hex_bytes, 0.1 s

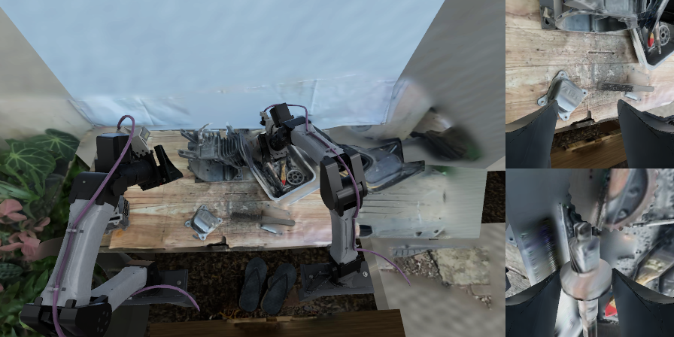R 62 860 542, -38 89 24, 87 27 41, 48. L -238 674 369, 36 69 63, 88 -47 2, 59. Camera 925, 0 86 51, 100 0 0

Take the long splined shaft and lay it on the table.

83D75071C87F87680D9F37CC83E82C7AC81A7DB555
